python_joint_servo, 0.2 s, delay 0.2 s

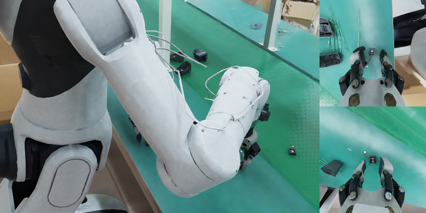R joints -57 -44 40 -104 -43 18 77, 368 -207 24, 16 8 -98, 45 -89 0, 38. L joints 60 -63 -16 -114 61 -28 -71, 169 -13 24, -8 -34 -94, -98 21 0, 39. Camera -146 -835 696, 33 77 -54, 92 -39 0
right.servo_j([-0.997, -0.773, 0.707, -1.808, -0.746, 0.310, 1.345])
right.gripper.move(0.038)
left.servo_j([1.042, -1.091, -0.282, -1.984, 1.072, -0.486, -1.239])
left.gripper.move(0.039)

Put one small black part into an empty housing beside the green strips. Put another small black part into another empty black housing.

right.servo_j([-0.973, -0.765, 0.655, -1.780, -0.720, 0.315, 1.299])
right.gripper.move(0.033)
left.servo_j([1.024, -1.093, -0.252, -1.947, 1.093, -0.483, -1.198])
left.gripper.move(0.033)
